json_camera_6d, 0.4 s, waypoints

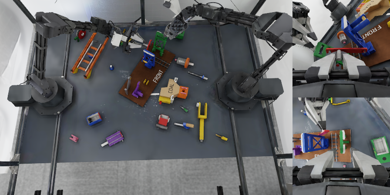R 105 -310 957, -53 19 83, 51 -70 49, 34. L -6 -270 999, 93 37 6, -35 81 46, 10. Camera 968, -1 -30 -95
{"right": {"position": [0.105, -0.310, 0.957], "rotation": [-0.676, -0.685, -0.272, 0.514, -0.703, 0.492], "gripper": 0.034}, "left": {"position": [-0.006, -0.270, 0.999], "rotation": [-0.126, 0.450, -0.884, -0.353, 0.812, 0.464], "gripper": 0.010}}

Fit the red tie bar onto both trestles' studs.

{"right": {"position": [0.091, -0.305, 0.975], "rotation": [-0.681, -0.679, -0.276, 0.505, -0.708, 0.495], "gripper": 0.035}, "left": {"position": [-0.006, -0.270, 0.999], "rotation": [-0.127, 0.449, -0.885, -0.354, 0.813, 0.463], "gripper": 0.000}}
